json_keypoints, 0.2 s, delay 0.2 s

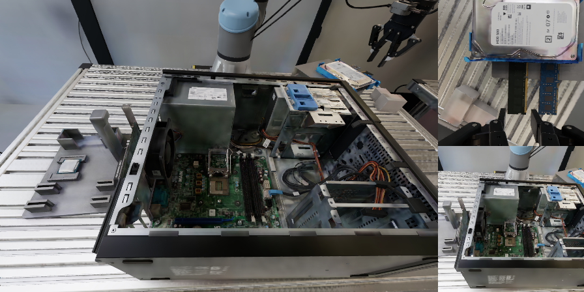R 482 -58 126, 0 0 -100, -41 91 0, 36. Camera -107 -668 385, 9 65 -75, 100 -5 7
{"arm": {"points": [481.5, -58.7, 245.7, 493.0, -83.9, 125.6, 470.0, -32.9, 125.8]}}

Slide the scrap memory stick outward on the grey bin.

{"arm": {"points": [480.8, -59.6, 207.5, 491.9, -84.5, 87.3, 468.9, -33.9, 87.6]}}
